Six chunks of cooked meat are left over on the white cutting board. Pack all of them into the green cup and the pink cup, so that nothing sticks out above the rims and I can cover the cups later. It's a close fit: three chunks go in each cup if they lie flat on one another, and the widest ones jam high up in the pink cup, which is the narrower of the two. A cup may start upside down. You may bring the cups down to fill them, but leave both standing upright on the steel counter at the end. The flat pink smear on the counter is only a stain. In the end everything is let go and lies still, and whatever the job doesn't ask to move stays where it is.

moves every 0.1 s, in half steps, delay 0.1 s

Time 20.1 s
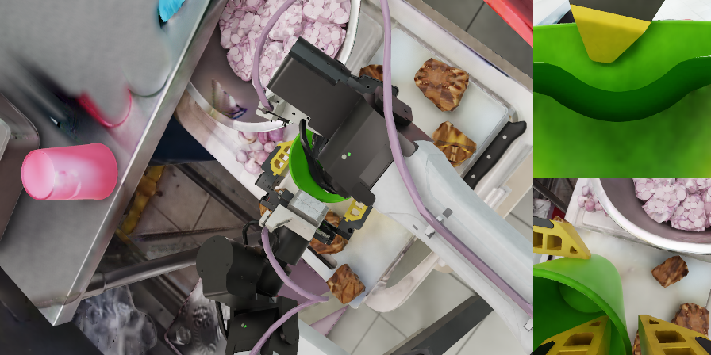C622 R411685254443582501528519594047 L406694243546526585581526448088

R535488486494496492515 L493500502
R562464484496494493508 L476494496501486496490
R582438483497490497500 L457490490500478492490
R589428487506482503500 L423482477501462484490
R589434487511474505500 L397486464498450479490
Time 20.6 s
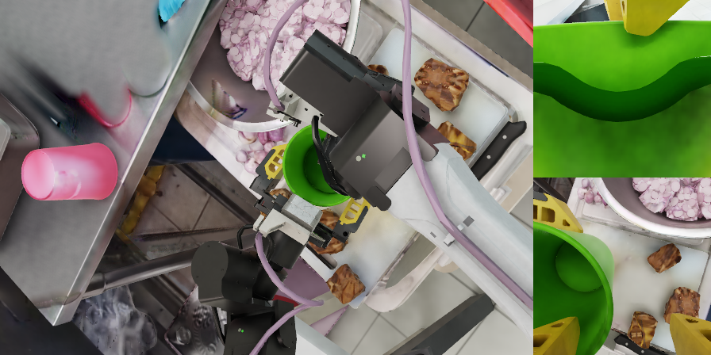C622 R422677255442582502526516595058 L400689241538521590586526457088

R537490463513450501500 L370492449496438472490
R486540445513432498500 L353490444498430470490
R443586424510416493500 L340488440499424466490
R424614415508408488500 L335488439500422465490
R417624422508408488500 L333490436500420465490
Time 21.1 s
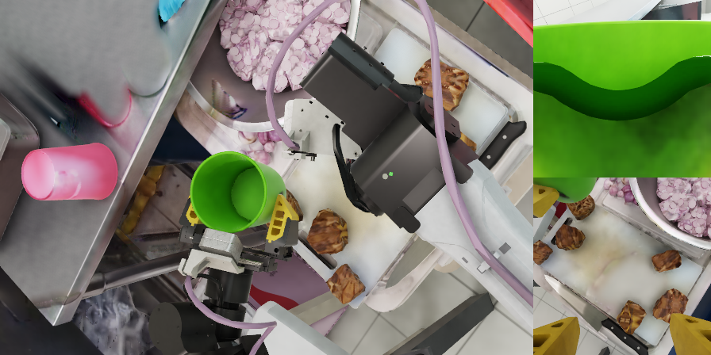C622 R418682245445582487485506599058 L370681229497513599599514501088

R417624428510408490500 L331486434502418466490
R421618426508408491500 L338474438505424472490
R424612423508408491500 L347462441508428477490
R427602423508408491500 L376472454507442481490
R438602420505410489500 L403484463504454484490
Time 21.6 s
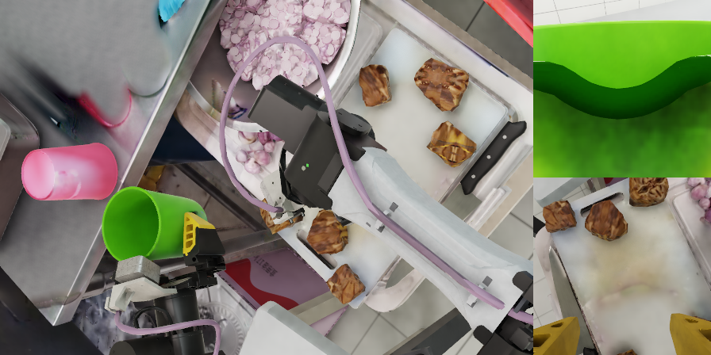C622 R402701233460586469439500579058 L344675219461513591592502539088

R444600422505418486500 L438496478502470489490
R450600428504424484500 L461504486501480490490
R460586443502442486500 L476506491501486493490
R470574458502456486500 L478506491501488496490
R499552475501474484500 L478504491500488497490
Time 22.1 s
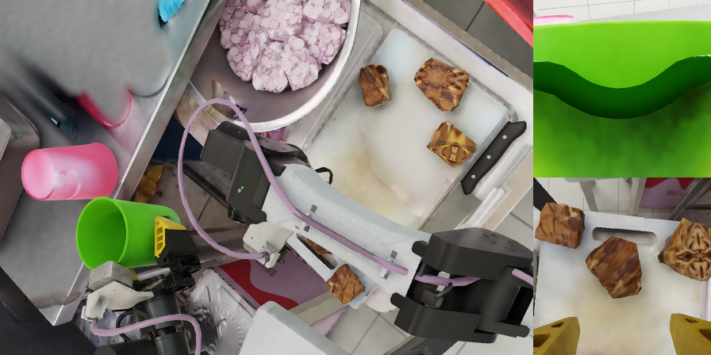C622 R385715221474588461411494545058 L339674217454514588589497546088

R517538485499486483500 L480504492500488497490
R529532489497492480500 L483502495500490497490
R528530491495494482500 L489500495501494499490
R525530491495496482500 L494498497
R522530491495496482500 L497496500
